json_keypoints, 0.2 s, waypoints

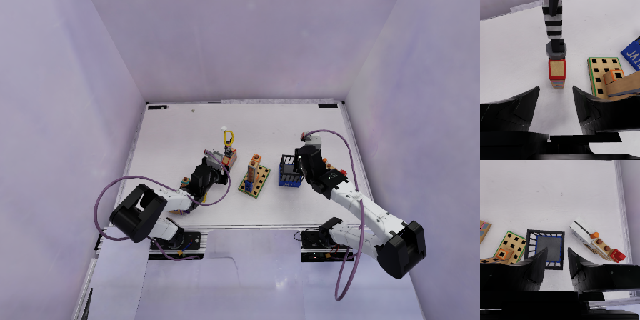R 283 -219 158, 84 -6 -54, -4 -100 4, 44. L 305 126 70, 85 -41 -33, -43 -90 1, 70. Camera -178 27 953, 51 1 -86, 0 -100 -2
{"right": {"points": [182.7, -211.8, 223.8, 284.5, -186.6, 157.2, 281.6, -250.9, 159.7]}, "left": {"points": [203.4, 175.4, 109.1, 286.0, 85.6, 70.0, 324.9, 166.9, 69.3]}}

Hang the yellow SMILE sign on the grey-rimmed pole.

{"right": {"points": [183.4, -196.7, 264.8, 280.2, -153.8, 195.1, 284.2, -235.2, 198.2]}, "left": {"points": [195.1, 180.4, 131.7, 279.5, 91.6, 93.9, 317.4, 173.9, 93.7]}}
